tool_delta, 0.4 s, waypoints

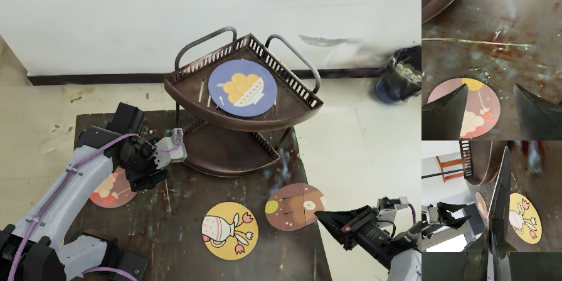R 310 731 162, -46 47 75, 28 88 -38, 3. L -113 779 267, 47 88 8, 27 -6 -96, 55. Camera 895, 5 90 43, 100 -6 0

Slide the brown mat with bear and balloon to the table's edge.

R500500500500500500497 L461478550489486533505
